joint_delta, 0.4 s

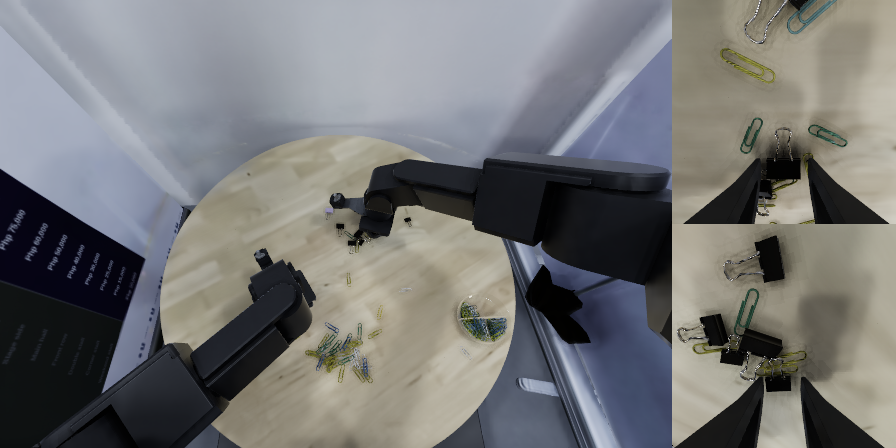R joints -51 12 91 -52 -48 23 57, 551 -58 17, 0 0 -100, 97 -26 0, 28. L joints 5 -14 -47 94 31 78 -71, 365 126 17, 1 -1 -100, 53 -85 1, 36. Torso joints 168. Base. Camera 218 25 645, 49 1 -87, 1 -100 -1

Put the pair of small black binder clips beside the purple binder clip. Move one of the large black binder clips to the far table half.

R501497501507502501496483 L495506513494485489488481 B500500500
